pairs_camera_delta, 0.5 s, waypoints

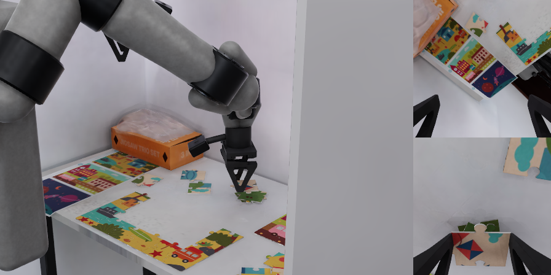R 70 99 1412, 2 94 35, -11 -35 93, 57. L -182 -188 1375, 1 93 36, 6 36 -93, 89. Camera 619, 0 -94 -35

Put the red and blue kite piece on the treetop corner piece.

R: position x=+14 y=+6 z=+5 rotation rx=-0.4 ry=+1.9 rz=+1.2 grip=-5 | L: position x=-1 y=+2 z=+1 grip=-1
